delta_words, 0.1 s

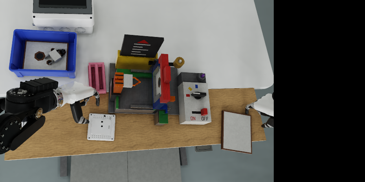R 563 754 152, -28 79 -55, -66 26 71, 60, tips -115 104 153, -126 181 163, -106 114 121, -122 112 104, -143 110 95. L -16 718 151, 61 63 -48, 42 26 87, 58, tips 47 100 186, 50 191 196, 52 125 145, 71 129 131, 93 133 126. Camera 774, 16 94 30, 99 -17 0

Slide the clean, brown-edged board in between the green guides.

R right 0 tipaway 0 open 4t500501500i500500500r500500500 L left 2 down 4 near 6 cw 1 tipleft 1 open 6t500501500i500499500
